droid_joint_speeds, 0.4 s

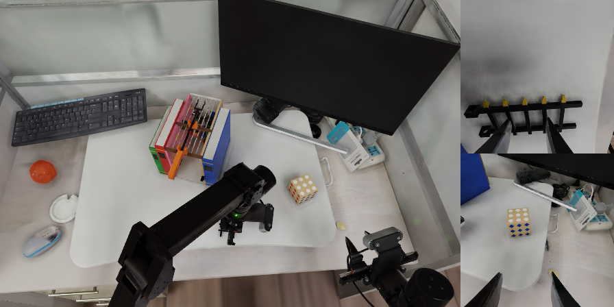R joints -11 13 27 -38 -21 -10, 205 -275 141, 88 20 -42, 22 -97 0, 46. L joints -47 128 111 -77 -11 52, 308 16 16, 3 17 -98, -99 17 0, 36. Camera 38 24 851, 49 -2 -87, -4 -100 0

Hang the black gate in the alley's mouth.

[0.00, 0.00, 0.00, 0.00, 0.00, 0.00, 0.47, 0.08, -0.64, -0.63, 0.46, 0.16, -0.36, 0.71]
